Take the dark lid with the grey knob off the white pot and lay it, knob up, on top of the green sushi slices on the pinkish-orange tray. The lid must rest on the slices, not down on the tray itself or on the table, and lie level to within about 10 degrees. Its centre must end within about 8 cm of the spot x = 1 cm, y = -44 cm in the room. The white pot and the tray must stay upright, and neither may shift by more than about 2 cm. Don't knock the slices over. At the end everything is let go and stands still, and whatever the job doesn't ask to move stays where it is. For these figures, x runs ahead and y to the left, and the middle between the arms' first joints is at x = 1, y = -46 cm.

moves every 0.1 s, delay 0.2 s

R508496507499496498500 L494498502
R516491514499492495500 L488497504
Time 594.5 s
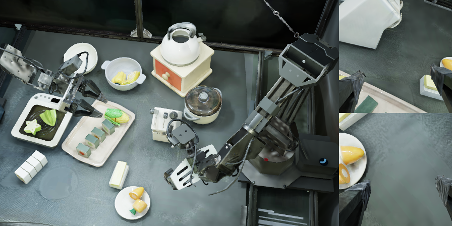C556 R505782390451580535572515568063 L457773435589538476490465407063

R527484524497488495500 L479493508
R534480531495485496500 L474490512
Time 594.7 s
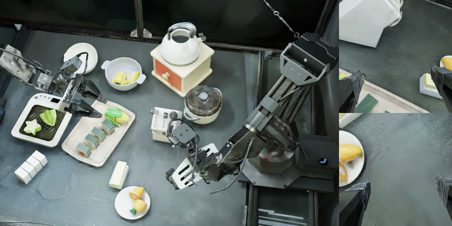C556 R507781391451581533570514570063 L456773434589539476490465407063

R537479539493486500500 L470489516
R537481543492489504500 L468488516
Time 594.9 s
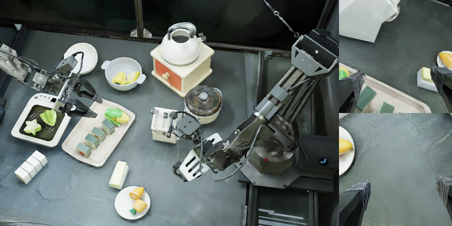C556 R512778395451583528564512576063 L452773435589539475489465407063

R532487551496497504500 L467489515
R526491556500504503500 L466490515
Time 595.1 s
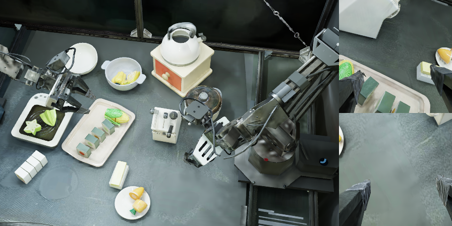C556 R519774403448583520556515582063 L447771437589539475490464407063

R519496558503511496500 L466491515
R515498558504514491500 L466491515
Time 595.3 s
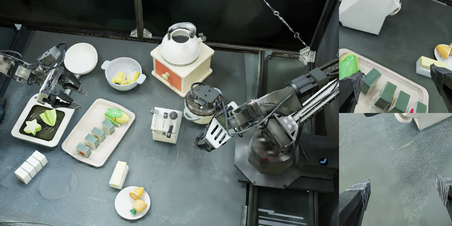C556 R524772412446582518553517583063 L441769440589538476490464407063

R510501558501513486500 L466493515
R505500559499511484500 L466493514
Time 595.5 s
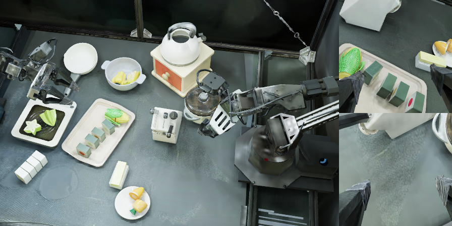C556 R529772423450583524559512580063 L435767442589537476490464407063

R500500558496508486500 L468494513
R498501554494504489500 L470495512
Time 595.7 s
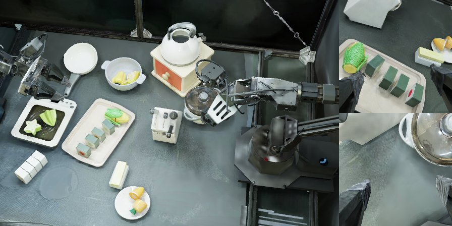C556 R531773433461588529565504576063 L429765444590537476490464407063

R495500543494501494500 L477497510
R495499534495500498500 L482499509
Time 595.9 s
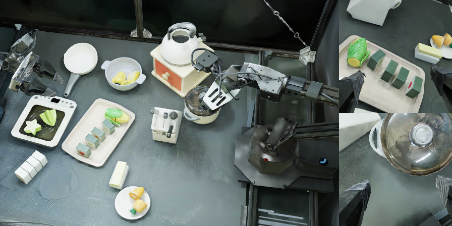C556 R533774443472592528568498573063 L424763446590536476489464407063

R493496520 L490500505
R493495510 L496501504
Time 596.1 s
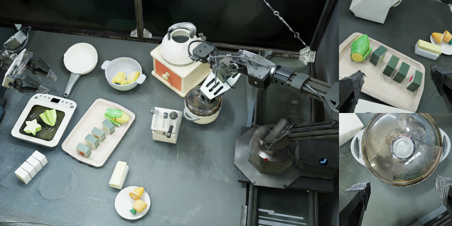C556 R533775450477594525568498573063 L420762448590536476489466407063

R493494505 L500501502
R493494504 L500501502
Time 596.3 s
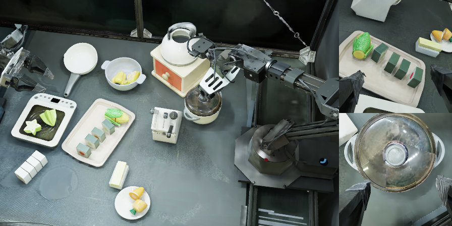C556 R534775453478595523568498573063 L418762449590537476489466407063

R493494504 L500501503
R493494504 L501501503
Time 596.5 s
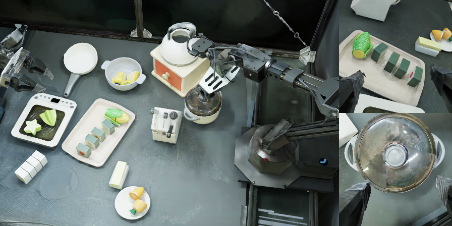C556 R533775453477595523569499573063 L418762449590537476489466407063

R494495503 L501501503
R494495504 L501502503
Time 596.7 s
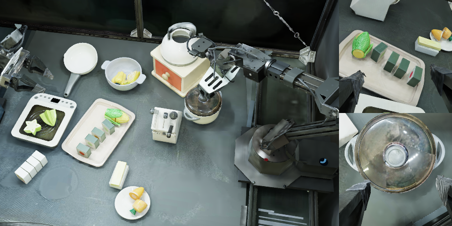C556 R533775453477595523568499573063 L418762448590537476488466407063

R495496503 L501501503
R496496502 L501502503
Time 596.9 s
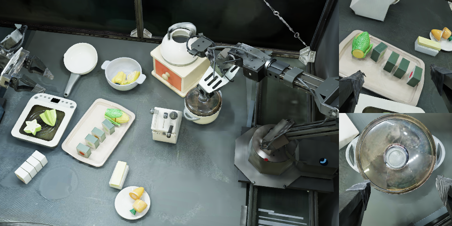C556 R533775453477595523568499573063 L418762448590537476488466407063

R496496502 L501501503
R496496502 L501501503
R496496502 L501501503
R497497502 L501501503
R496497502 L501501503
R496497502 L501501503
R496497502 L501501503
R496497502 L501501503
R497497502 L501501503
R497496502 L501501503
R497497502 L501501503
R496497502 L501501503
R496496502 L501501503
R497497502 L501501503
R496496502 L501501503
R495502504 L501501503
R493508504 L501502502
R492515505500500501492 L501501502
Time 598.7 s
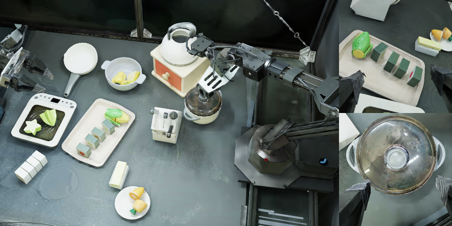C556 R532775454477594523568499573063 L418762449590537476489466407063

R493521504500500500492
R494524503499501500492
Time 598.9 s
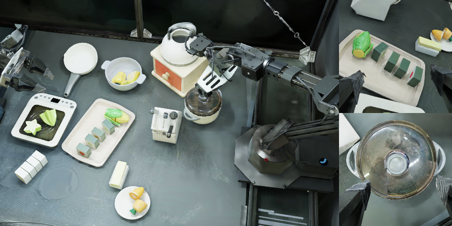C556 R531776455476594524568499573062 L418762449590537476489466407063

R494526502499500500495
R495521501500499500494
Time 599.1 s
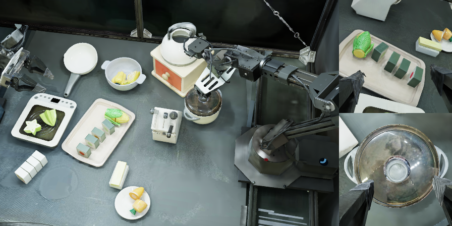C556 R530779456476594524569499573056 L418762449590537476489465407063

R496517500500500500495
R497511499500499500494
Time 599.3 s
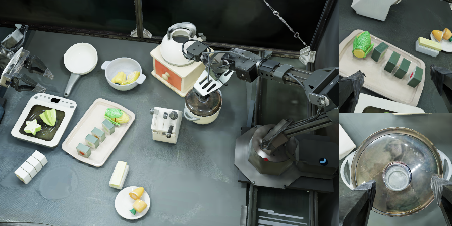C556 R529783457476594524569499573052 L418762449590537476489465407063

R498509498499500500495
R499505498499500500460
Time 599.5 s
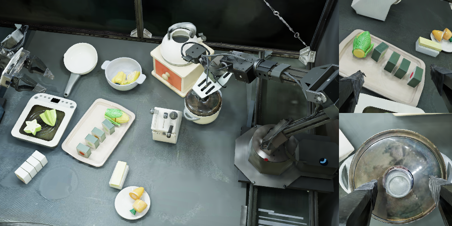C556 R529786457476594524569499573049 L418762449590537476489465407063

R499504498499500500460
R499502498500500500467
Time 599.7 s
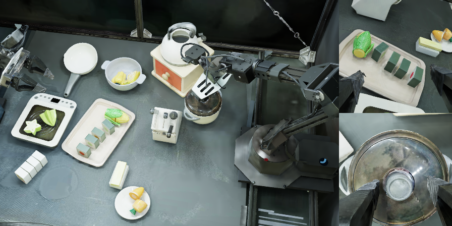C556 R529787457476594524569499573039 L418762449590537476490465407063

R499502498500499500475
R499502498500499500475
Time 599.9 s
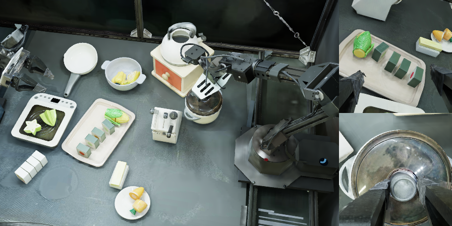C556 R529787457476594524569499572025 L418762449590537476490465407063

R499502497500499500475
R500495498
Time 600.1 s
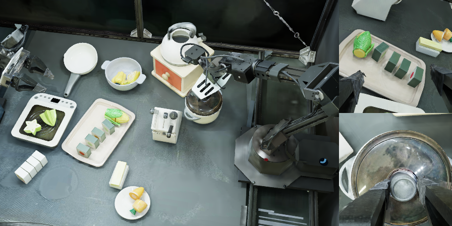C556 R529787457476594524569499572025 L418762449590537476490465407063

R500488497
R499475498
R496464500
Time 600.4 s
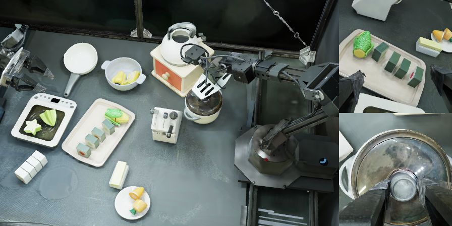C556 R529787457477594524569499573025 L418762449590537476490465407063

R492452502
R489445502
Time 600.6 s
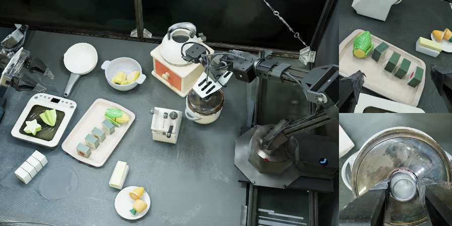C556 R530783456478595523569499573025 L418762449590537476490465407063

R476456504500497502490
R464470506501495502490
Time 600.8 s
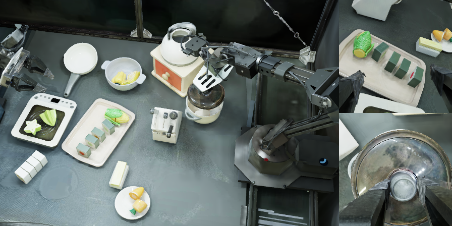C556 R529775457478595523569499573025 L418762449590537476490465407063

R457481507500494501490
R467487505500496501490
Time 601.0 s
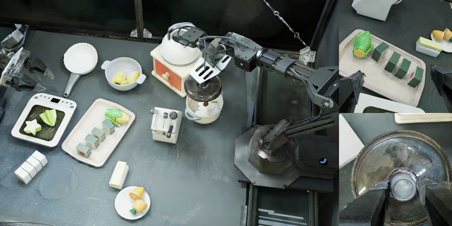C556 R525768457477595523568499574025 L418762449590537476490465407063

R467492505501495501490
R463495506501493502490
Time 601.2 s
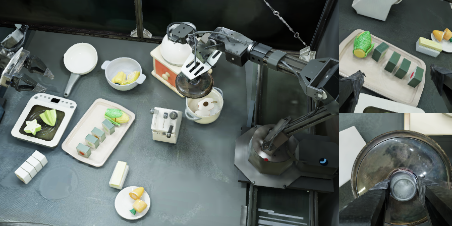C556 R519766458476595522565499576025 L418762449590537476490465407063

R455495507501491502490
R465495505501493502490
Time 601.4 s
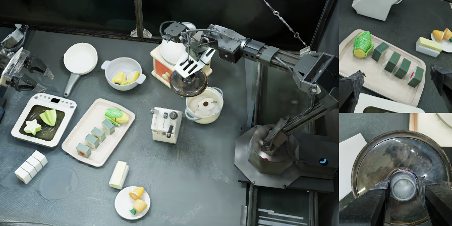C556 R514766460476595521563499577025 L418762449590537476490465407063

R465495504501493502490
R460494504501492502490
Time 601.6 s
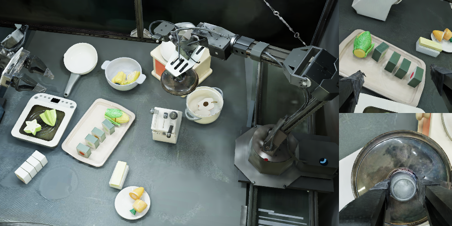C556 R508766461476595520560499580025 L418762449590537476490465407063

R454494504501491503490
R464494502500493503490
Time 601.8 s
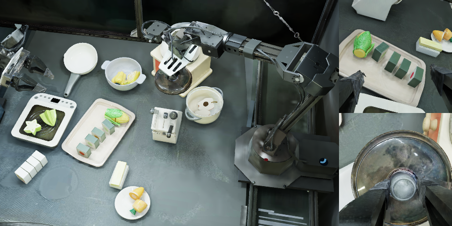C556 R502766462475595519557498582025 L418762449590537476490465407063

R465493495500492503490
R462493489501492503490
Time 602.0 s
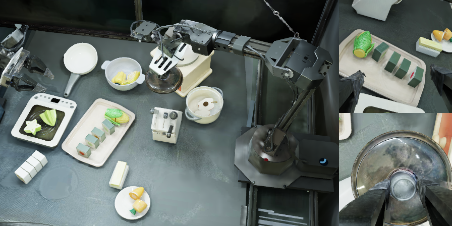C556 R496767463474595518553499585025 L418762449590537476490465407063

R457493484501490502490
R466492486501492502490
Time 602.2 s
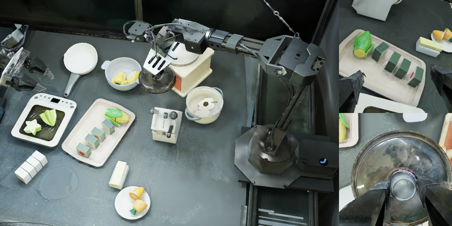C556 R491767462473595516550499587025 L418762449590537476490465407063

R469492484501493502490
R467491480501492503490
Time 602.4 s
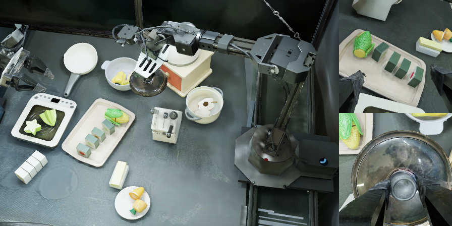C556 R484767460472595515545499590025 L418762449590537476490465407063

R462491474501491503490
R471491479501493503490
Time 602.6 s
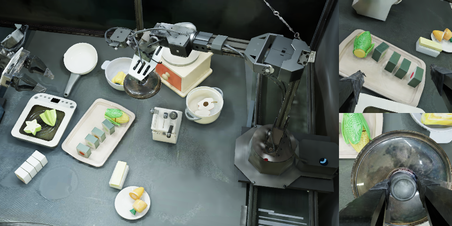C556 R479767458472595514541499591025 L418762449590537476490465407063

R472490478500493502490
R470491475500493502490
